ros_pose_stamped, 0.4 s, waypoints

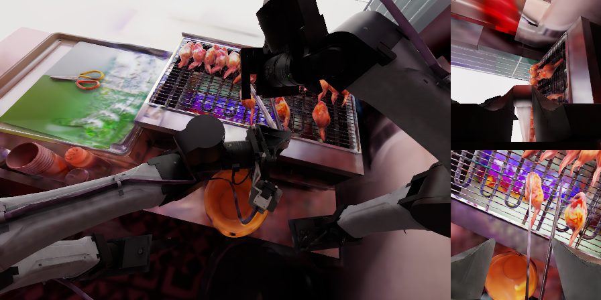R 353 -113 370, 70 8 -71, 8 -100 -4, 85. L 195 -140 385, -1 -100 0, -31 0 -95, 22. Camera 32 25 702, 42 -9 -90, -10 -99 5
right_pose: {position: {x: 0.3531, y: -0.1135, z: 0.3700}, orientation: {x: -0.925, y: -0.028, z: -0.378, w: 0.034}}
right_gripper: {position: 0.0850}
left_pose: {position: {x: 0.1951, y: -0.1401, z: 0.3848}, orientation: {x: 0.104, y: -0.698, z: 0.699, w: 0.114}}
left_gripper: {position: 0.0216}

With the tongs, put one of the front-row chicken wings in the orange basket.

right_pose: {position: {x: 0.3586, y: -0.1234, z: 0.3625}, orientation: {x: -0.924, y: -0.027, z: -0.382, w: 0.007}}
right_gripper: {position: 0.0846}
left_pose: {position: {x: 0.1946, y: -0.1432, z: 0.3812}, orientation: {x: 0.107, y: -0.699, z: 0.697, w: 0.122}}
left_gripper: {position: 0.0000}
